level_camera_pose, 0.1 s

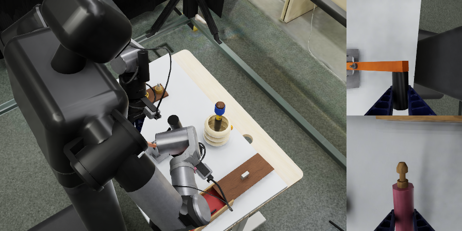R 64 1292 664, 23 96 15, -71 28 -64, 21. L -131 1193 726, 5 84 -54, -70 -35 -62, 18. Camera 1369, 0 83 56, 100 0 0
R516823416523596515429528436021 L467798432505584446430465438018

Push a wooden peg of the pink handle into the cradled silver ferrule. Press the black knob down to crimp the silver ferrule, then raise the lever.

R516823416523596515429527436000 L468798433507584447430466437036
